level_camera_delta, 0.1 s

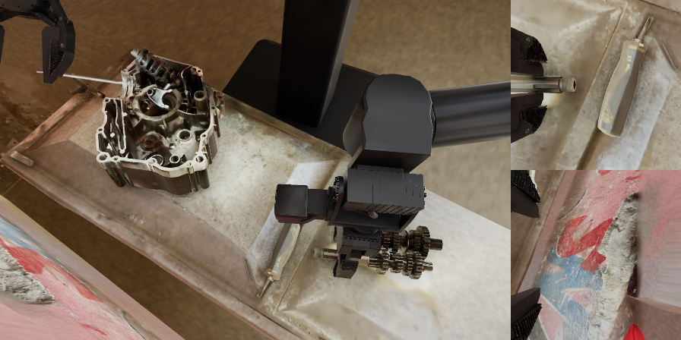R -377 415 404, -12 60 -79, -99 -1 14, 82. L 154 626 193, 2 100 -1, 13 1 99, 20. Camera 653, 0 86 51, 100 0 0

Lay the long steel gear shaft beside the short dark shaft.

L498501506501500501516
